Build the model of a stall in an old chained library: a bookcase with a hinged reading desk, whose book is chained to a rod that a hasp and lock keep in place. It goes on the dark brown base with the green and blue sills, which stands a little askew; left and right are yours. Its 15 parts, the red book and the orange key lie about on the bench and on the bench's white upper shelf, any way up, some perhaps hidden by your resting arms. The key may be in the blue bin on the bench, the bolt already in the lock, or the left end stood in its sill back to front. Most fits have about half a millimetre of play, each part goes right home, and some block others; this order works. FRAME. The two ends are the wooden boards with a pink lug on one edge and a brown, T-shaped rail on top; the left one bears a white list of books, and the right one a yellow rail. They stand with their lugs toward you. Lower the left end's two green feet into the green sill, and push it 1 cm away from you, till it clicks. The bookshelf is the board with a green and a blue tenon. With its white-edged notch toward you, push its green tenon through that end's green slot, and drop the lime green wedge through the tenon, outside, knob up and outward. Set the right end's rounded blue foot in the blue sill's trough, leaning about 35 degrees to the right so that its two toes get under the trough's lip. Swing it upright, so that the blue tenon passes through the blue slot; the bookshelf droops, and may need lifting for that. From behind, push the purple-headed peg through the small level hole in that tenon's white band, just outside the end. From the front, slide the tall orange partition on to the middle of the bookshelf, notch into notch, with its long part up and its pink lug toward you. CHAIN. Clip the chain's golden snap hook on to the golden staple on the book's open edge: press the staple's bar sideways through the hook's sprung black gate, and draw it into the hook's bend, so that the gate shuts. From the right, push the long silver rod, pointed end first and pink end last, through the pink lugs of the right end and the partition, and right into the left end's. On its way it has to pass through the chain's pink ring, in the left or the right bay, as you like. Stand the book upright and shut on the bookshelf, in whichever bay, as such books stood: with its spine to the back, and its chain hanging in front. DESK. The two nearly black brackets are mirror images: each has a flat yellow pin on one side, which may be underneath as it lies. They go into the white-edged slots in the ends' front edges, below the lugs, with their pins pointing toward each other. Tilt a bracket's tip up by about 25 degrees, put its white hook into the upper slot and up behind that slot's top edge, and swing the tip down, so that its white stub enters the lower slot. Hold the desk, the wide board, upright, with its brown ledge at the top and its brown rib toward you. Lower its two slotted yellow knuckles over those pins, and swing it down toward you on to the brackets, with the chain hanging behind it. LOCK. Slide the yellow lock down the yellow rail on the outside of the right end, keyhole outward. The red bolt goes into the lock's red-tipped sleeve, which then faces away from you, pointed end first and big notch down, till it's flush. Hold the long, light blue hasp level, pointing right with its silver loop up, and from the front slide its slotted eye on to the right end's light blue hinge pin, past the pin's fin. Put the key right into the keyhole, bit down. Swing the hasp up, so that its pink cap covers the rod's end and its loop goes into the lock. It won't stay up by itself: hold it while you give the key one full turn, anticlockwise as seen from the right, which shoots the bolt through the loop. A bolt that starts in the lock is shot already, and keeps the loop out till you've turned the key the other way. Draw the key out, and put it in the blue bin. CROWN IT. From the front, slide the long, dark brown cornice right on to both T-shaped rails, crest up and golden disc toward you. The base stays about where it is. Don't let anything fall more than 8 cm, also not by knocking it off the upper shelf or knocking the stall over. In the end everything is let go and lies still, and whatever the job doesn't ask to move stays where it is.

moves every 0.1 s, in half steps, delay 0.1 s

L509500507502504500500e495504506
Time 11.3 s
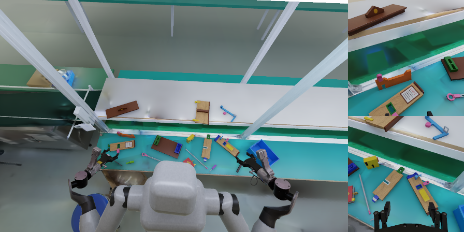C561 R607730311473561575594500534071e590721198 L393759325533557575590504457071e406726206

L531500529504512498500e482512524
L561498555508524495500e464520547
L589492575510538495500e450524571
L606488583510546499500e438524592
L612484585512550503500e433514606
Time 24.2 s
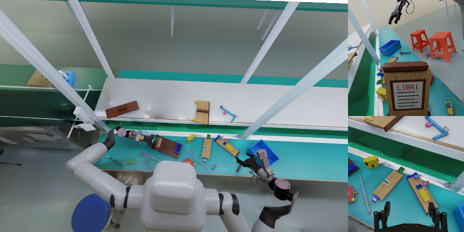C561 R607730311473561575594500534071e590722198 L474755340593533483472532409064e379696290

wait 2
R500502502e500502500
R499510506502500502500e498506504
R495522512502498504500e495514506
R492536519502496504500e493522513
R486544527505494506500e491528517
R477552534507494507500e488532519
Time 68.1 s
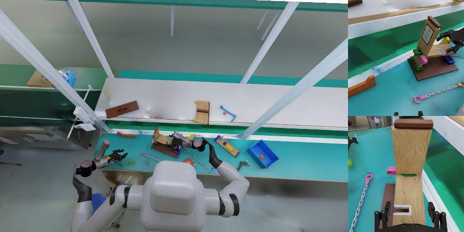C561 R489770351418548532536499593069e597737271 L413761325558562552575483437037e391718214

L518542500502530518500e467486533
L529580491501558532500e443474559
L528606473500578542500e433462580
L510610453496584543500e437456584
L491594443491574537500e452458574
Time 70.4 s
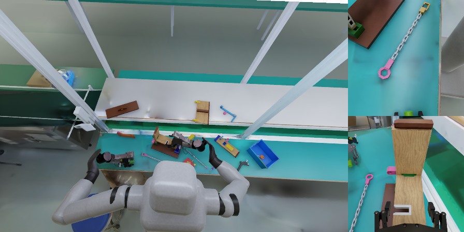C561 R489770351419548532536500593069e597737271 L419797315550586507514500401030e374707239

L502504498500500500476
L502502498500500500486
L502502498500500500486
L502502498500500500486
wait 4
L500490498
L500478498
L500470502
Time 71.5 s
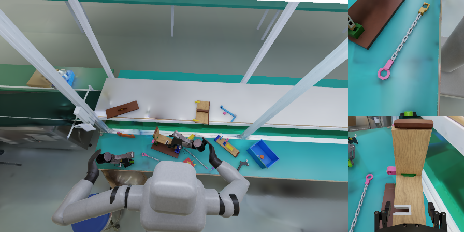C561 R489770351419548532536500593069e597737271 L420796315550586507514500401014e374707238

L500468502
L500468502e494480499
L500480504e492476505
L498494502
hold
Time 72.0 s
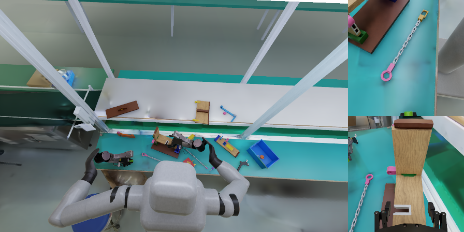C561 R489770351419548532536500593069e597737271 L420791315551586508514500401014e373704237

L500496502
L500496502
L500496504
hold
hold
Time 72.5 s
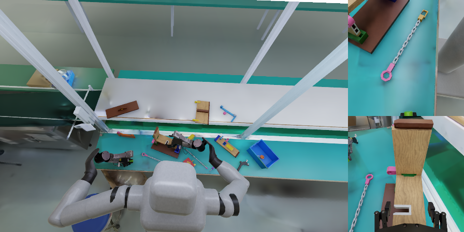C561 R489770351419548532536500593069e597737271 L420790315550586507514500401014e373704237

L508500497498496496490e502504496
L525502490495486486490e511518483
L552502477489474471490e521536464
L580500473484464455490e534552451
L604492475479458444490e547566446
L623478483476454434490e563576442
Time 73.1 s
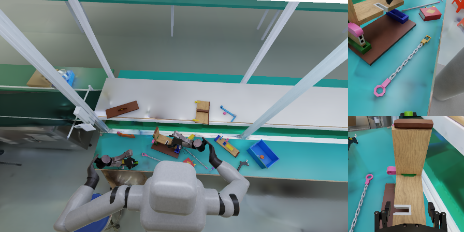C561 R489770351419548532536500593069e597737271 L433790311569571512533485407014e379712230

L634458494475454424490e577582443
L637438508475456418490e590584450
L632420523476460414490e601580459
L621404532478466414490e606574469
L601398535483474417490e605564479
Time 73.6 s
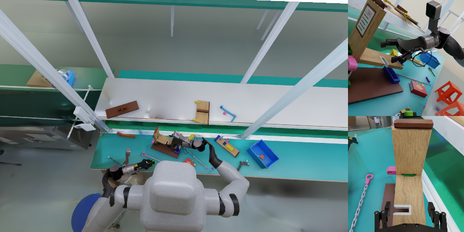C561 R489770351419548532536500593069e597737271 L467774312593515535536437431014e399731217

L579398535487480425490e597552488
L559410533488484437490e584540495
L540430525492490453490e564526498
L523458514498496472490e538516501
L511482507499498488490e516508503
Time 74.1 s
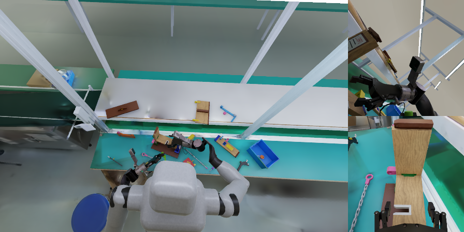C561 R489770351419548532536500593069e597737271 L483751320581469549504418442015e420742214

L502496504
hold
hold
hold
R500500500500500500460
R500500500500500500460
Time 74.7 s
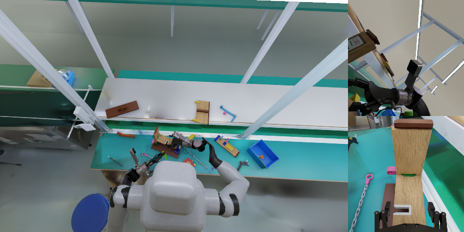C561 R489770351419548532536500593063e597737271 L483750320580466550501418443015e421742214

R500500500500500500467
R500500500500500500486
R500500500500500500495
hold
hold
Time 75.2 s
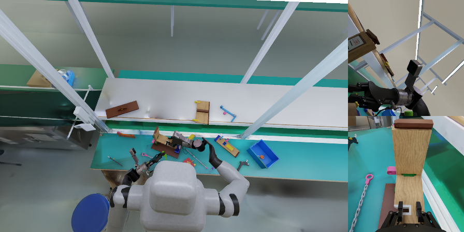C561 R489770351419548532536500593024e598737270 L483750320580466550501418443015e421742214

hold
R504500482495496506500e509500487
R518500432482488524500e526494456
R540492386471482539500e546484424
R559482368472480543500e554474409
R562472384479482538500e547468420
R546478424486490523500e532474447
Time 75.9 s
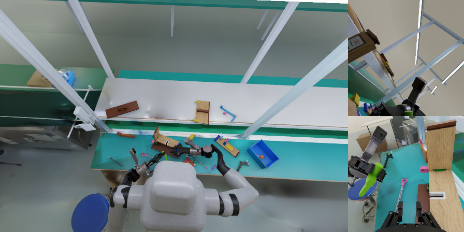C561 R497765328404526512518525595024e605734258 L483750320580466550501418443015e421742214

R521492470495498508500e514488477
R503498492
hold
hold
hold
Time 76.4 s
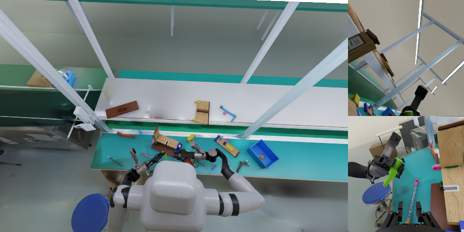C561 R501764321402519508514530594024e608732251 L483750320580466550501418443015e421742214

hold
R491496493493502507500e494506495
R473490470472506527500e482522473
R458484451450514549500e465538447
R459484447435522560500e453542424
R472488456431526560500e450534412
R487496469440524549500e455524420
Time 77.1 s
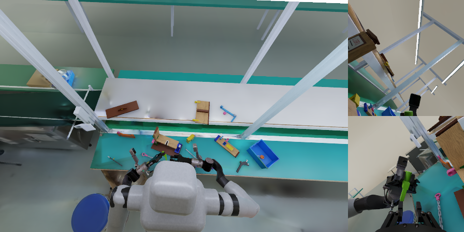C561 R494759313403488520507567574024e602737241 L483750320580466550501418443015e421742214

R496502482463516531500e469512444
R499504492485508513500e486504475
hold
hold
hold
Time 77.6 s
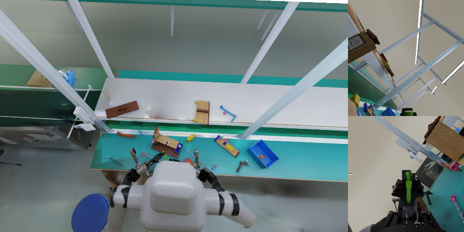C561 R493759310409475533499582557024e596740231 L483750320580466550501418443015e421742214

hold
R483496508498498500500e493508507
R452484520498496498500e478522520
R444478521500496498500e474524524
R469480511e485514515
R490492503
R498498500
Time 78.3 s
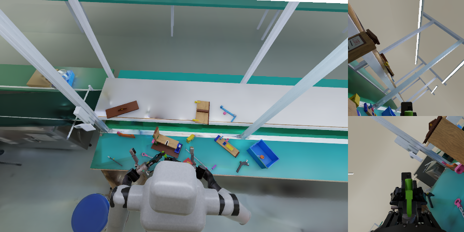C561 R485756314408477532498583556024e593744234 L483750320580466550501418443015e421742214

hold
hold
R496498500502498500476
R494498501502498500476
R494500501500500500488
R496500498500500500493
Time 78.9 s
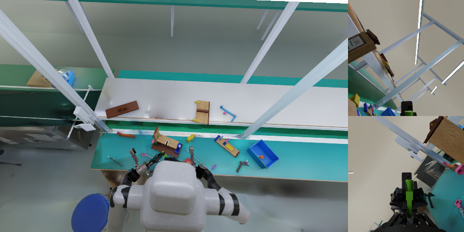C561 R485756314408477531498583556008e593744235 L483750321580466550501418443014e421742214

R498500498500500500493
R498500498500500500493
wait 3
L500500500500500500520
L500500500500500500520
L500500500500500500516
hold
hold
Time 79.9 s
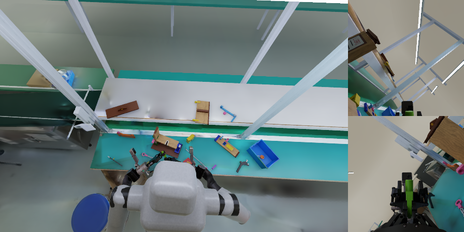C561 R484756314408477531498583556008e592744234 L483750320580467550501418443032e421742214

hold
L481508490e476488496
L447522466e433466494
L438532459e423458495
L470526477e458476498
L493510493
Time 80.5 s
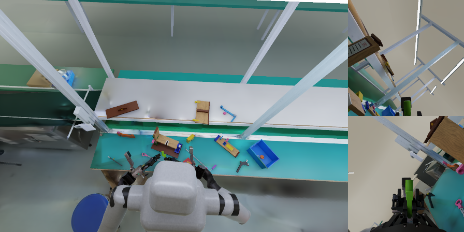C561 R484756314408477531498583556008e592744235 L475753316580466550501418442033e412737214

hold
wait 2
R501500516e497504510
R502500544e491512531
R503496556e487514535
R501494534e492508521
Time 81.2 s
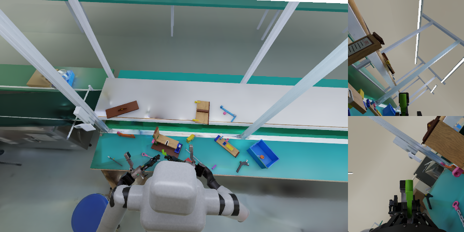C561 R485756319408477531498583556008e592745237 L474754315580466550501418443033e410737214

R499496510
hold
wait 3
R494506503504500496493e501500508
R482528504515500483493e504500520
R472552506527502470493e505500534
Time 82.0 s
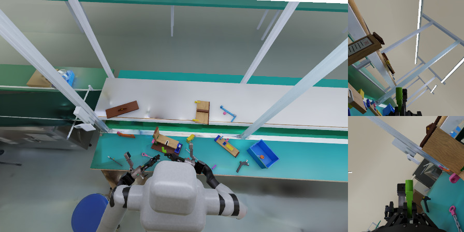C561 R484757322407479531501581559008e591746241 L474754315580466550501418443033e410737214

R469566511541502460493e508498547
R469570515550502455493e509496557
R475562516557500459493e511492561
R483548514559496465493e509490559
R489536511554494471493e508488551
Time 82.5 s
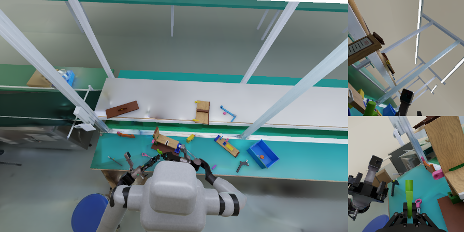C561 R477773325404500529526543586008e593745252 L474754315580466550501418443033e410737214

R493522507542494480493e508488541
R496512502527496490493e506492526
R500506500510498495493e503496510
R502504500
hold
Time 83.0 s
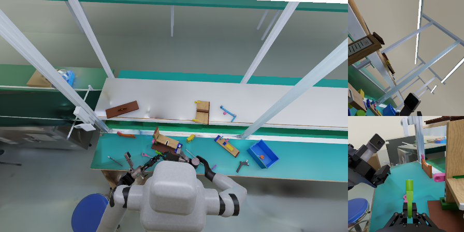C561 R475778326404504526527516595008e594743260 L474754315580466550501418443033e410737214

hold
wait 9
L504500500501506506500e491500507
L512498499504520520500e470500527
L516496501509538537500e442498551
L510500503515548555500e422492575
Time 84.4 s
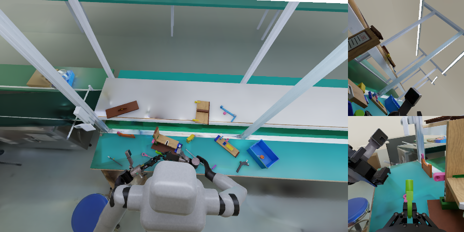C561 R475778326404505526527516595008e594743260 L476754314588475541504419442033e405736217

L493510509518548571500e413478588
L471518517519544581500e412464592
L448520527519534583500e419452589
L435512536519522577500e435448578
L437504536517514561500e451452558
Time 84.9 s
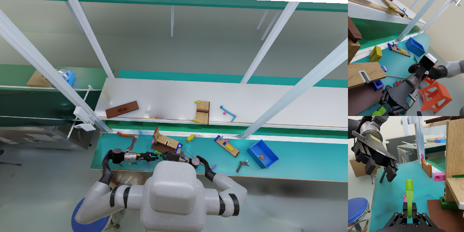C561 R475778326404505526527516595008e594743260 L469760317593537506529438427033e386729237

L458496526511508537500e471468537
L483496512505502516500e489488517
L498498504
hold
hold
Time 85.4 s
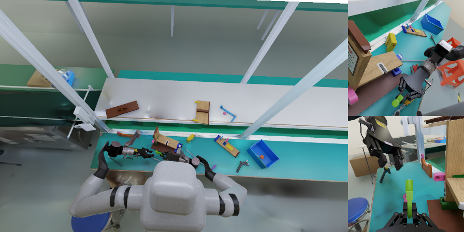C561 R475778326404505526527516595008e594743260 L462760322582557505539451422033e380723245

hold
L501510510e501506512
L503530532e505514532
L501536538e507516536
L502518522e504510522
L503504506
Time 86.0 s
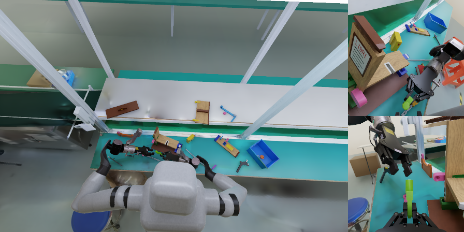C561 R475778326404505526527516595008e594743260 L462766326581558505539451422033e381725249

hold
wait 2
L506504501500500498496
L512508501
L512510501
L512508501
